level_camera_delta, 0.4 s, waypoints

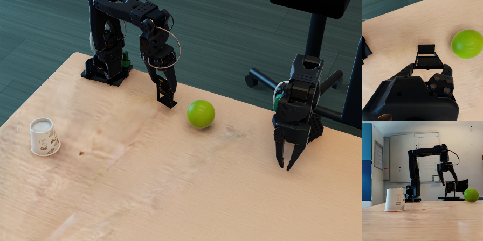R -45 847 1025, 0 100 0, 75 0 -67, 47. Camera 933, 0 68 73, 100 0 0

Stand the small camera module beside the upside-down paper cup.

R453500469500549500497
